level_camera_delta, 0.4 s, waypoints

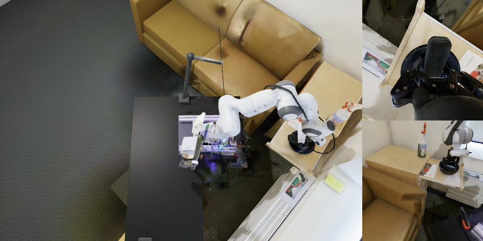R 857 1727 520, -15 99 2, 17 1 99, 76. Camera 1757, 0 93 37, 100 0 0

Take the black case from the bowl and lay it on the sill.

R504502502501501497501
